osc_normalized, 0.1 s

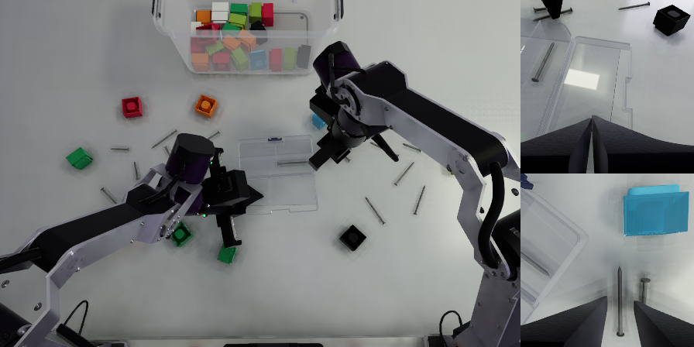R 347 -134 16, 0 0 -100, 66 -75 0, 20. L 262 23 14, 14 -68 -72, -98 -18 -1, 0. Camera 119 6 751, 24 1 -97, -3 -100 -2

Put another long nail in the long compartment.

[0.000, 0.000, 0.000, 0.000, 0.000, 0.000, 0.60, 0.000, 0.000, 0.000, 0.000, 0.000, 0.000, 1.00]
